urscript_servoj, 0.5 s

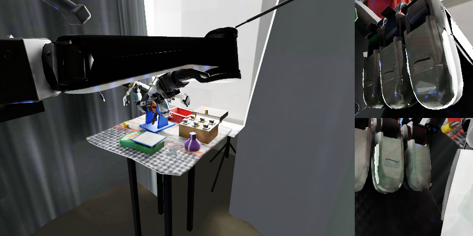R joints -16 -64 51 -114 -4 20, 435 -35 111, -23 32 -92, -54 -83 -15, 14, tips 52 92 64, 58 55 70, 21 78 1, 33 77 -15, 45 76 -30. L joints 21 -69 93 -65 18 94, 511 148 71, -27 -79 -55, 96 -18 -21, 15, tips 30 -100 66, 31 -62 74, 12 -85 1, 27 -83 -11, 43 -81 -24. Camera -200 -564 416, 75 55 -37, 59 -81 0
servoj([-0.2868, -1.1197, 0.8824, -1.9853, -0.0767, 0.3423]) # right
rq_move(217) # right
set_thumb([0.052, 0.092, 0.064]) # right
set_index([0.058, 0.055, 0.070]) # right
set_middle([0.021, 0.078, 0.001]) # right
set_ring([0.033, 0.077, -0.015]) # right
set_little([0.045, 0.076, -0.030]) # right
servoj([0.3739, -1.1991, 1.6176, -1.1305, 0.3161, 1.6332]) # left
rq_move(216) # left
set_thumb([0.030, -0.100, 0.066]) # left
set_index([0.031, -0.062, 0.074]) # left
set_middle([0.012, -0.085, 0.001]) # left
set_ring([0.027, -0.083, -0.011]) # left
set_little([0.043, -0.081, -0.024]) # left

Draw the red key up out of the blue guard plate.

servoj([-0.4635, -1.2548, 1.1852, -1.5885, 0.5315, -0.5480]) # right
rq_move(255) # right
servoj([0.3721, -1.1960, 1.6143, -1.1204, 0.3066, 1.6203]) # left
rq_move(255) # left
